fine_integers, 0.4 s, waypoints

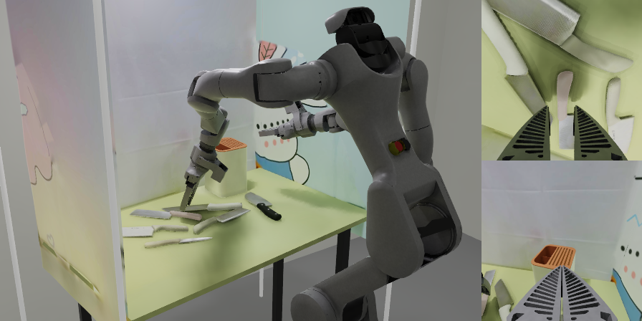R 594 -216 267, 92 18 -34, 20 -98 0, 0. L 638 111 52, 30 20 -93, -58 81 -1, 45. Base. Camera -961 1169 917, 73 -60 -34, -64 -77 0
59370,-21566,26660,-24768,-2479,-17295,0,63843,11100,5164,-8557,26504,1486,4481,0,0,0

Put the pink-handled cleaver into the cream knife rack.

59368,-21586,26655,-24801,-2461,-17277,0,63538,11126,2212,-8462,26575,1504,4544,-2,1,0
